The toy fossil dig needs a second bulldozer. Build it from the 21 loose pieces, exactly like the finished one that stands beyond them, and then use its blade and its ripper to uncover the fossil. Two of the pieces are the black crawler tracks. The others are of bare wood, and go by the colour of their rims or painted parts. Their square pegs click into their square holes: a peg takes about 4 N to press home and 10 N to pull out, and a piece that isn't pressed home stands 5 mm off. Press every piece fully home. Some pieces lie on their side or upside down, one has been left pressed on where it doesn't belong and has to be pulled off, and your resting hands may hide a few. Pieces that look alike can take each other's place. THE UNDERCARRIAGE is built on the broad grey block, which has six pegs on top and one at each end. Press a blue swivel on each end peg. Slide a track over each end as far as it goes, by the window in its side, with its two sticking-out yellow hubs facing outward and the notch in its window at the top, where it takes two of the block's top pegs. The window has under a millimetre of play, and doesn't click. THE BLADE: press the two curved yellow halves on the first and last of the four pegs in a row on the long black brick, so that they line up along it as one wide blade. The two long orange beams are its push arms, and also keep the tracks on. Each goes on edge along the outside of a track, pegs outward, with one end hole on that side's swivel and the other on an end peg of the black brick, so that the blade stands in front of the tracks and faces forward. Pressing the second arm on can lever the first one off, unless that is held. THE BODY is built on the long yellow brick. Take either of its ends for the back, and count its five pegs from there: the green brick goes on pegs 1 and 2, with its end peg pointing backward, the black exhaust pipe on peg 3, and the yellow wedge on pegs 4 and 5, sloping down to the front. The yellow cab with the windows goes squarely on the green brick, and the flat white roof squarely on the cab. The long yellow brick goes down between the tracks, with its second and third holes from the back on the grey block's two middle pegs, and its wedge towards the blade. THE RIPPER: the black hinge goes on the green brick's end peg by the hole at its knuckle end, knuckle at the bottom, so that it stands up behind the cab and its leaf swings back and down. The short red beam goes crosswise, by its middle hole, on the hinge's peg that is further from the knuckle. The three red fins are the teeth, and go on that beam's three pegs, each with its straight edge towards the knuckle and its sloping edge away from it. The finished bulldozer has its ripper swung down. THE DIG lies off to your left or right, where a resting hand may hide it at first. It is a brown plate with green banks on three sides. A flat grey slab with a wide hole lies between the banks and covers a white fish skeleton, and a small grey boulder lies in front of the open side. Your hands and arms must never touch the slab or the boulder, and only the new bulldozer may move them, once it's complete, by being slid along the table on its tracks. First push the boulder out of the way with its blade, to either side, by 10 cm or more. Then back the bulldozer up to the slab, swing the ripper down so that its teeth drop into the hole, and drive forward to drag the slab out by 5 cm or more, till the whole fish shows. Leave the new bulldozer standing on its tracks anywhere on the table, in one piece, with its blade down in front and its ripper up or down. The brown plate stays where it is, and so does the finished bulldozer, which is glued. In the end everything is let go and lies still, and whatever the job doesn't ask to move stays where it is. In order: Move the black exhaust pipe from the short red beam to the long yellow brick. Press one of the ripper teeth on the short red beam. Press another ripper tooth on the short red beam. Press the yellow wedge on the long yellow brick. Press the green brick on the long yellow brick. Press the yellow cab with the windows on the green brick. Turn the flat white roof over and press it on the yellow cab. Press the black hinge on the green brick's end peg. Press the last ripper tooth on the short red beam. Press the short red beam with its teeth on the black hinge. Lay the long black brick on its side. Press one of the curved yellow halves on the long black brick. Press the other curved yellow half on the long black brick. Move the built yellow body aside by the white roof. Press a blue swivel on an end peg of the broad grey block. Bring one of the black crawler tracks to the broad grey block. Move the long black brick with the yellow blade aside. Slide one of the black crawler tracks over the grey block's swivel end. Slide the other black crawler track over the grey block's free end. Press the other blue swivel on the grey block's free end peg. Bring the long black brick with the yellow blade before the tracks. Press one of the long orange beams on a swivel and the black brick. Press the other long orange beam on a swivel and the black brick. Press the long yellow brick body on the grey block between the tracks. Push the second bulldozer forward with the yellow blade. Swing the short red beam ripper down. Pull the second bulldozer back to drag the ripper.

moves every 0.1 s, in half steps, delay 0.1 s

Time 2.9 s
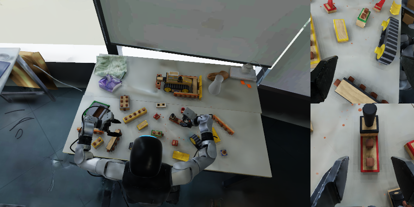C560 R540765377439571535552502585054e564727315 L453747355585553499515474405082e414726309

R496496501
R496496501
hold
hold
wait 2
R489512506 L511492507510508505472
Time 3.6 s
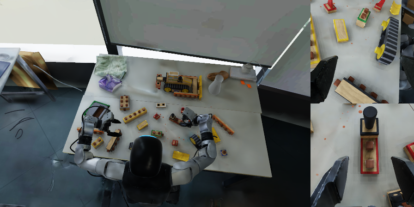C560 R539765377439571535551501586054e564727315 L453747355585553499515474405082e415726309

R478526511501498497500 L523482514522516510472
R476528512 L543470522527520512483
R487522511 L555464526525520511500e508470537
R494514506 L552470523518516509500e507466535
R492516507 L552472519513514508500
